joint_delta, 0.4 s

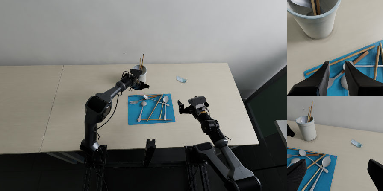R joints 13 42 -22 14 10 -16, 252 -233 245, 87 23 -44, 26 -97 1, 100. L joints -32 115 -86 -1 39 -15, 422 45 130, 40 -26 -88, -29 -95 15, 25. Camera -188 39 1046, 51 -2 -86, 0 -100 2

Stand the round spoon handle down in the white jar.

R500500500500500500501 L451558414508674449501
